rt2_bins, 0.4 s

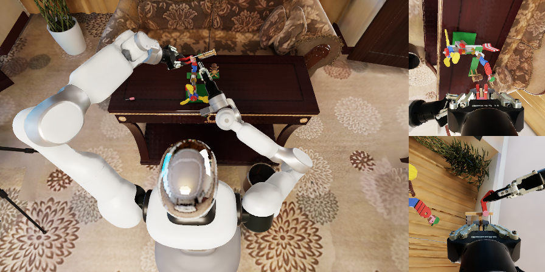R 618 17 361, 78 46 42, -54 17 82, 7. L 599 70 358, 57 -48 -67, 82 29 49, 25. Camera -162 -37 1054, 49 1 -87, 3 -100 1

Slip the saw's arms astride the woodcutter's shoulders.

0 128 128 128 128 128 128 255 128 128 128 128 128 128 152
